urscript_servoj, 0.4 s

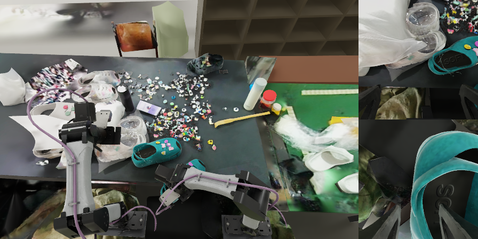R joints 69 103 72 -58 0 -65, 118 21 89, 1 0 -100, 73 69 1, 43. L joints 13 75 91 -79 5 11, 275 325 313, 44 1 -90, 1 -100 -1, 90. Camera -93 17 1007, 55 2 -83, 4 -100 0
servoj([1.1965, 1.8032, 1.2521, -1.0151, 0.0036, -1.1292]) # right
rq_move(132) # right
servoj([0.2186, 1.3167, 1.5823, -1.3850, 0.0874, 0.1857]) # left
rq_move(0) # left

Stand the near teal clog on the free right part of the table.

servoj([1.1994, 1.8276, 1.1971, -0.9449, -0.0013, -1.1241]) # right
rq_move(133) # right
